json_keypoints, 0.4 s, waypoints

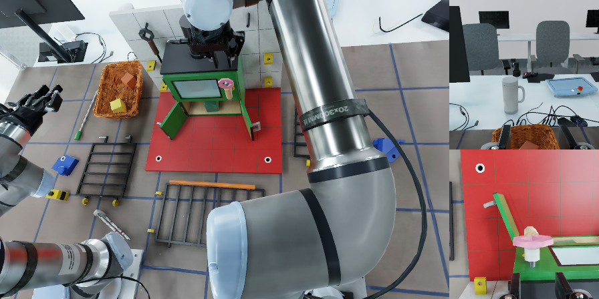R 628 -74 383, 0 0 -100, 0 100 0, 34. L 579 476 365, 97 -2 -26, -3 -100 0, 46. Camera 160 -198 895, 37 18 -91, 7 -98 -16
{"right": {"points": [628.7, -73.4, 503.2, 628.3, -100.9, 383.3, 628.2, -46.7, 383.1]}, "left": {"points": [462.6, 479.4, 395.4, 577.7, 443.2, 364.7, 579.4, 509.5, 364.7]}}

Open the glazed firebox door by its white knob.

{"right": {"points": [628.7, -74.8, 414.3, 628.6, -102.5, 294.4, 628.1, -48.0, 294.2]}, "left": {"points": [462.5, 478.8, 395.5, 577.6, 443.0, 364.7, 579.3, 508.7, 364.8]}}
